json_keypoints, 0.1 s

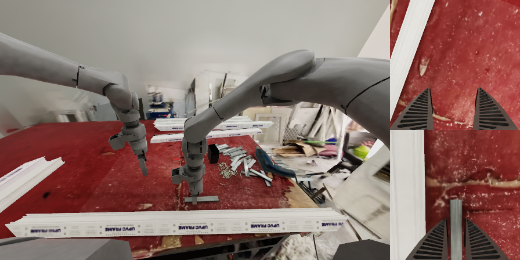R 206 34 22, 1 0 -100, 100 4 1, 34. L 297 290 152, 0 0 -100, 91 41 0, 91. Base. Camera -104 26 595, 87 1 -49, 1 -100 0
{"right": {"points": [205.5, 33.8, 141.8, 179.7, 32.4, 21.6, 233.2, 34.7, 22.0]}, "left": {"points": [296.6, 290.0, 272.0, 347.1, 313.5, 152.0, 245.9, 267.4, 151.9]}, "base": [0.0, 0.0, 0.000]}

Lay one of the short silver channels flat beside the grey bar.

{"right": {"points": [205.5, 34.1, 141.7, 177.5, 32.6, 21.5, 235.2, 35.1, 21.9]}, "left": {"points": [296.5, 290.0, 272.0, 347.5, 313.6, 152.0, 245.3, 266.9, 152.0]}, "base": [0.0, -0.1, 0.001]}
